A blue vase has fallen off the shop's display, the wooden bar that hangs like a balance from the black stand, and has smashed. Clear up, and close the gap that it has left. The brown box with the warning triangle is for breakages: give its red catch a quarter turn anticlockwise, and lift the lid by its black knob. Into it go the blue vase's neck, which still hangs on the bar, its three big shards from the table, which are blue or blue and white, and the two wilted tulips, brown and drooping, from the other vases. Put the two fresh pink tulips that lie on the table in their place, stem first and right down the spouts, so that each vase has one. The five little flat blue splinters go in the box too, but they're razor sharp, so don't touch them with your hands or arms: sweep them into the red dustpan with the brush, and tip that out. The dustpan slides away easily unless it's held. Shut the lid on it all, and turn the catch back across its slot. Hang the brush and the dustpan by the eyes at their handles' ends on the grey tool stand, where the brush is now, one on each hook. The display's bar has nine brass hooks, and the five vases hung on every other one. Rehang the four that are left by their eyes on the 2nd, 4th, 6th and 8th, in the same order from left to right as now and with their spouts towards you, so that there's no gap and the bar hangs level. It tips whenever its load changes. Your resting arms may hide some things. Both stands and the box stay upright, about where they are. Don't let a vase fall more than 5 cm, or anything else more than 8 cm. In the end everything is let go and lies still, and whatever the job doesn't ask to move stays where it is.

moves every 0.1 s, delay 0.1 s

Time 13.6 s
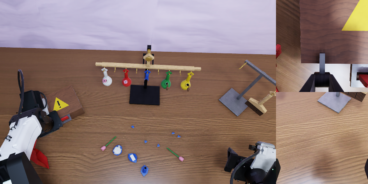C561 R592669286517562576597500478096 L419699320486596525588500548018

L500501500500500500495
L501489500502500501505
L503478501504501502500
L502466502507501504500
L501455503509501505500
L498450507510500506500
L496451511509500505500
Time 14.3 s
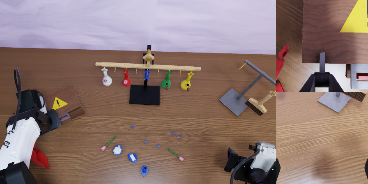C561 R592669286517562576597500478096 L419691321483593532588500548018

L492452515509499505500
L489452517510499505500
L487451522512499506500
L485449527513500507500
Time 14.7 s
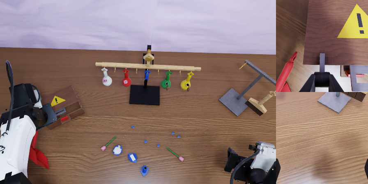C561 R592669286517562576597500478096 L417682324481592535588500548018

L482449532514500508500
L481452536515499508500
L480460536514499508500
L481468535512499507500
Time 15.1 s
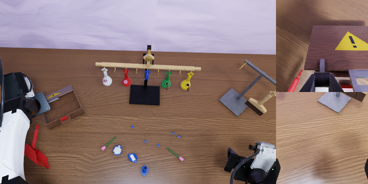C561 R592669286517562576597500478096 L412670333476586546588500548018

L480473537512499506500
L478476540512499507500
L478482541511499506500
L478487540511499506500
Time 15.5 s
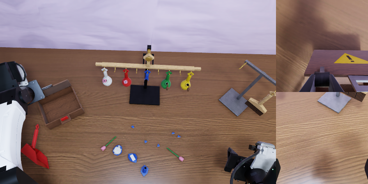C561 R592669286517562576597500478096 L406664344471579554588500548018

L480492537510500505500
L483496532508500505500
L486498526506500503500
L489500521505500503500
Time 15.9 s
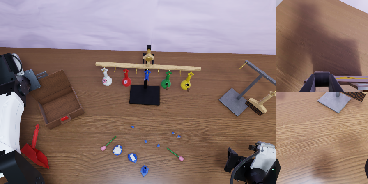C561 R592669286517562576597500478096 L401663354467572561588500548018

L491500517504500502500
L493500514503500502500
L494500512
L495500510502500501500
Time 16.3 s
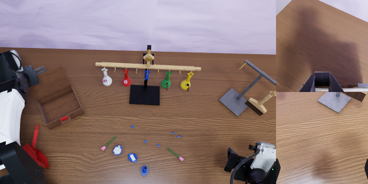C561 R592669286517562576597500478096 L398664359466569564588500548018

L495500510
L496500510502500501500
L495500510502500501500
L496500508
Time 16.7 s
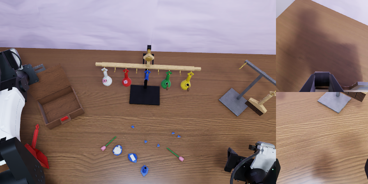C561 R592669286517562576597500478096 L397664361465567565588500548018

L497499506
L498499504
L499498503
L499498503
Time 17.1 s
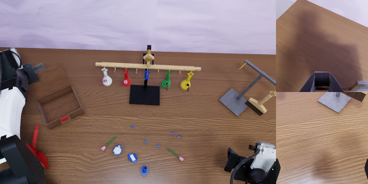C561 R592669286517562576597500478096 L396664362465566566588500548018

L499498503
L499498503
L500498502
L501498501
L501497500
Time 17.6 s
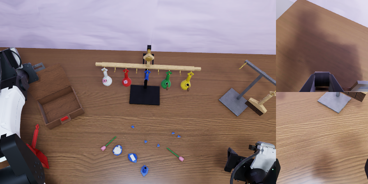C561 R592669286517562576597500478096 L396665363465567566588500548018

L501497500
L501498501
L500498501
L500498501
L500498501
L500498501
L500498501
L500498501
hold
L500498501
L500498501
L500498501
hold
hold
hold
L500498500
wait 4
L500498500501499500522
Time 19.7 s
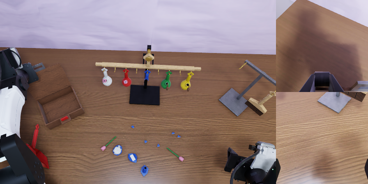C561 R592669286517562576597500478096 L396665363465567565588500548018

L500498500501499500522
L499498500501500501514
hold
hold
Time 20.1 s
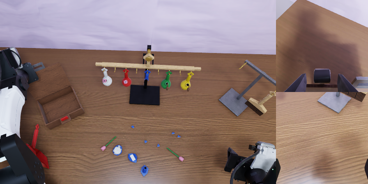C561 R592669286517562576597500478096 L396664363465566566588500548040

hold
hold
hold
L501494497
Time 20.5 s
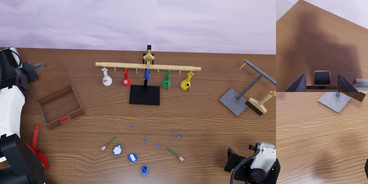C561 R592669286517562576597500478096 L396664363464566566588500548040

L502487497
L505480495
L507472494
L513470482
L519472470
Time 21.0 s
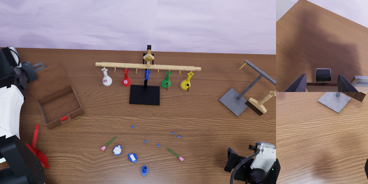C561 R592669286517562576597500478096 L396660362464566565588500548040

L521480468
L527492468500501499500
L531501471500502499500
L536506471501503498500
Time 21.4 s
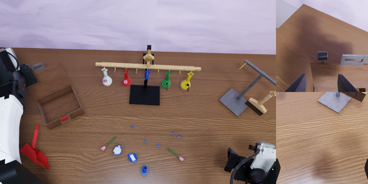C561 R592669286517562576597500478096 L404654351464565567588500547040

L539502479504505500500
L540497487508506501500
L542498493510506502500
L529498497507504501500
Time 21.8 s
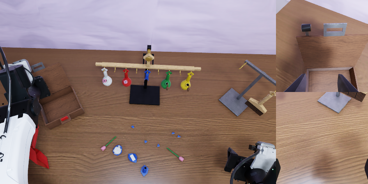C561 R592669286517562576597500478096 L417656344469562572591499541040

L528498497508503501500
L530497497509504501500
L538500492509505501500
L529497496507504501500
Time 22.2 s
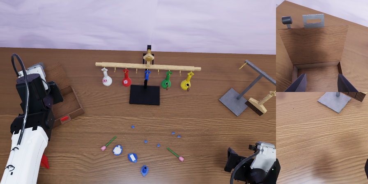C561 R592669286517562576597500478096 L428658342473558577594498535040

L528495497508503501500
L530497496509503501500
L537502492509504501500
L528500495507504501500
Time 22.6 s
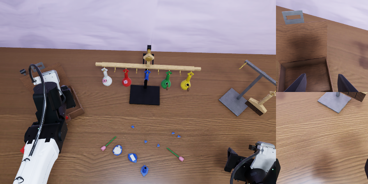C561 R592669286517562576597500478096 L440659339477552582596497528040

L526497496508503501500
L529496495509503501500
L537500492509504501500
L543500492510505501500
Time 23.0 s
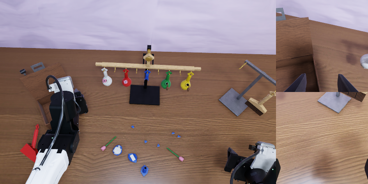C561 R592669286517562576597500478096 L451659337482546587598497521040

L540499493510504501500
L538498493511504501500
L523496496509501500500
L523496497509501500500
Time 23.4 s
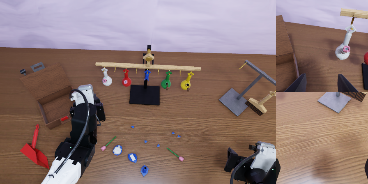C561 R592669286517562576597500478096 L466661334490539592599498512040

L528496497509502500500
L536500496509503501500
L542504499508505501500
L540506503508504501500
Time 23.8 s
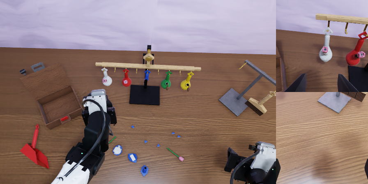C561 R592669286517562576597500478096 L477660333495530595600497506040

L539505505508503501500
L539503510508503501500
L539501514508503501500
L539497518508503501500
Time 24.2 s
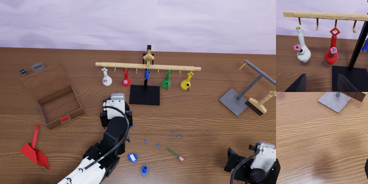C561 R592669286517562576597500478096 L491664334500526597600499500040

L539490523510503501500
L536489524509503500500
L531491523508503500500
L526494519506502501500
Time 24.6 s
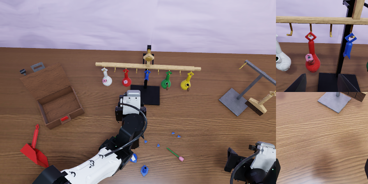C561 R592669286517562576597500478096 L502663340504518598600499496040

L519496513504502501500
L517498511503502502500
L514500510502502502500
L515501510502502502500
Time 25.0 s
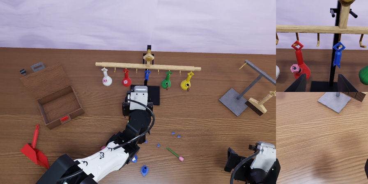C561 R592669286517562576597500478096 L507662344505514599600499495040

L514503508
L514503507
L513503507501502502500
L513503508
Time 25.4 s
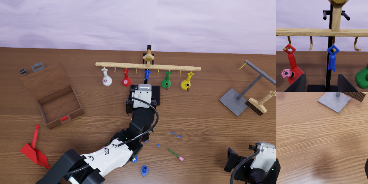C561 R592669286517562576597500478096 L510662345507513599600499494040

L512503507
L510503505
L507503504
L505505503
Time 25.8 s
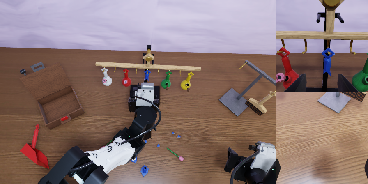C561 R592669286517562576597500478096 L512661346507512599600499493040

L505505503
L505505503
L505505503
L504505502
L503503501
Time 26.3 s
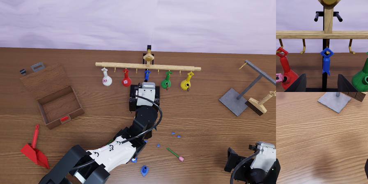C561 R592669286517562576597500478096 L513662347507513599600500493040

hold
hold
hold
hold
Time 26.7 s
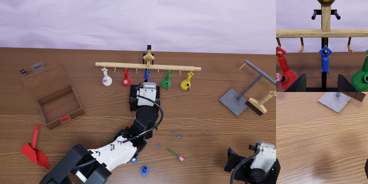C561 R592669286517562576597500478096 L513663347507513599600501493040

hold
L500501508
L499502515
L501502521
L500503522500500500500
L500503523
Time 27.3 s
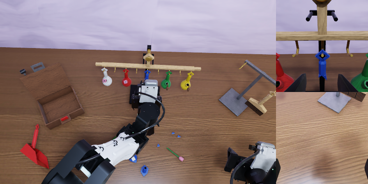C561 R592669286517562576597500478096 L515663352507512599600500493040

L501505522
L501505521
L500505520
L499505513
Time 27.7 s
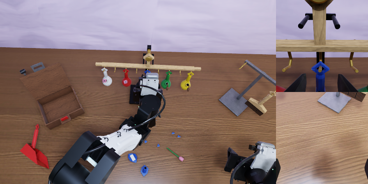C561 R592669286517562576597500478096 L516663359507511599600500493040

L498505511
L498506510
L498506512
L497507512
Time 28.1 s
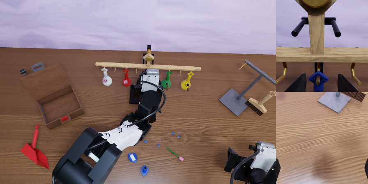C561 R592669286517562576597500478096 L517663362507510599600499493040

L497507509
L497507505
L497507503
L497506502
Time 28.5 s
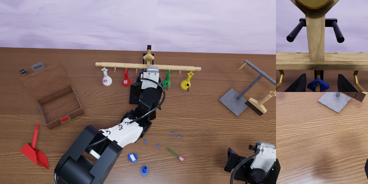C561 R592669286517562576597500478096 L517663364507511599600500493040

L497506502
L497506502
L497505502
L498504502499499501478
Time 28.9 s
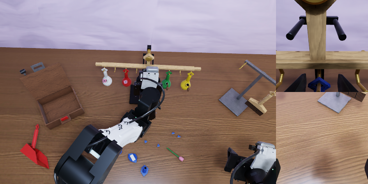C561 R592669286517562576597500478096 L516664364507512599600500493040

L499502501500499500478
L500501500500500500489
L500500499500500500494
L500500499500500500494
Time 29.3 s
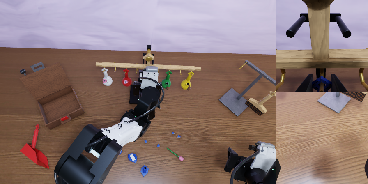C561 R592669286517562576597500478096 L516664364507512599600501493024

L500500499500500500494
L500500499500500500504
hold
L499499499
L499497498
L500496496
L501494494
L501494495
L501495495
L499495496
L499495496
L499495496
L499495496
L499495496
L499495496
L500495497
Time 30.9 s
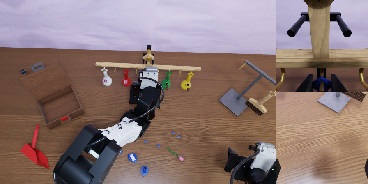C561 R592669286517562576597500478096 L516664364507514599600501493024

L500495499
L500496500
L500497500
L500497500
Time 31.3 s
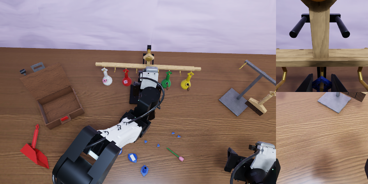C561 R592669286517562576597500478096 L516664363507514599600501493024

L500497500
L500497500
L500498500
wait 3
L500497499
L500496498501501499500
L500495495
L501493492
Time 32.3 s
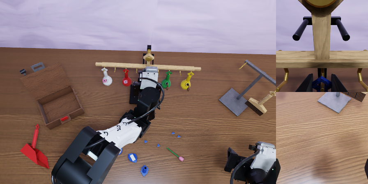C561 R592669286517562576597500478096 L515663363507513599600501493024

L501493490501502499500
L502493490
L500495489
L501496488500502500500
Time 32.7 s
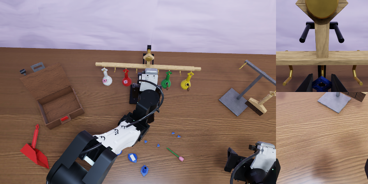C561 R592669286517562576597500478096 L515660359508512599600500492024

L499498477
L497499467
L497500474
L484497483496497498500
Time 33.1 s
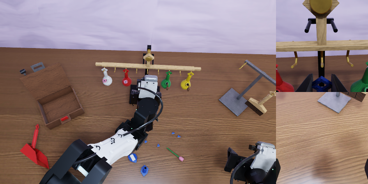C561 R592669286517562576597500478096 L515660349511513599599501489024

L470496490493494497500
L461499490489493497500
L454505493486491498500
L453514496483492498500
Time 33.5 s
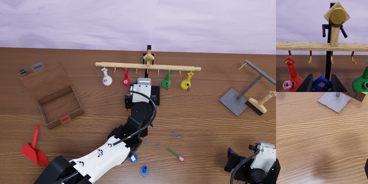C561 R592669286517562576597500478096 L506653346506515599600496494024

L453523496480492499500
L466525496482495500500
L468527495482496500500
L467527495481497499500
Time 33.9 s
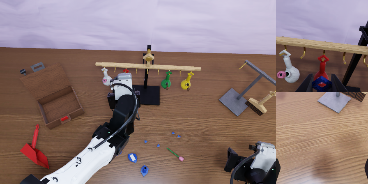C561 R592669286517562576597500478096 L493655346498527596600494504024

L459525495481495498500
L468519496485496498500
L471518496485497497500
L469518496484497497500
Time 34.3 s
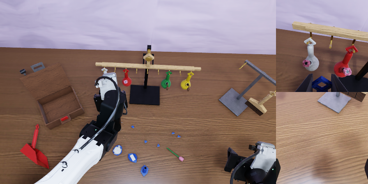C561 R592669286517562576597500478096 L481660344493540591599493510024

L460517497483495496500
L471510498487496496500
L473510497487497496500
L471512496486497496500
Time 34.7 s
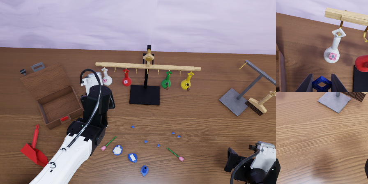C561 R592669286517562576597500478096 L469663344488552585598493518024

L461513496484495495500
L469509497487496496500
L472510497487497496500
L471514496486497496500
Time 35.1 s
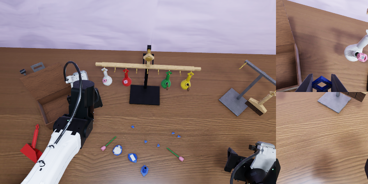C561 R592669286517562576597500478096 L457665343484561577596492526024

L463517496484496495500
L470517497486497497500
L473522496484498497500
L472525495482498496500
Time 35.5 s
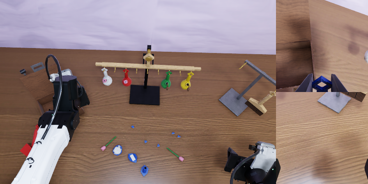C561 R592669286517562576597500478096 L446667342481569570594492533024

L465525496481497496500
L470521496485497497500
L473524495485498496500
L472527494484498496500
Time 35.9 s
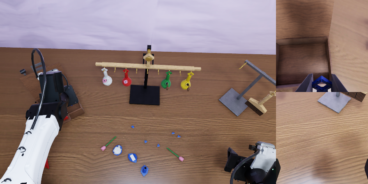C561 R592669286517562576597500478096 L435671341479577560592494539024

L464528496482497495500
L471524495485498496500
L474527494486498496500
L475531493485499495500
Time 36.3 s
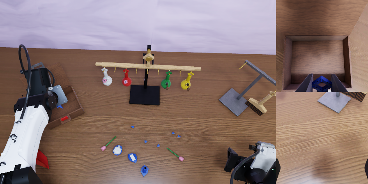C561 R592669286517562576597500478096 L424676341478584550589497545024

L469535495484497495500
L475529495487498495500
L483534497489499496500
L490537500491501497500
